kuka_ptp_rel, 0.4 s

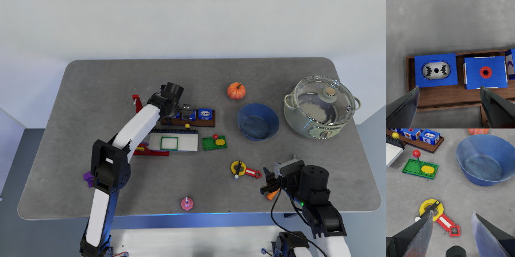R joints 1 35 36 -40 -14 -13, 237 -258 180, 72 25 -64, 34 -94 1, 40. L joints -27 132 117 -44 -9 -16, 523 64 75, 47 -9 -88, -15 -99 2, 65. Camera -2 3 914, 47 -1 -88, -3 -100 0

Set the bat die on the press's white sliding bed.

R: GRIP(40.6)
L: PTP_REL {A1 0.78, A2 2.13, A3 2.44, A4 -0.54, A5 -0.32, A6 -0.80}
L: GRIP(66.7)
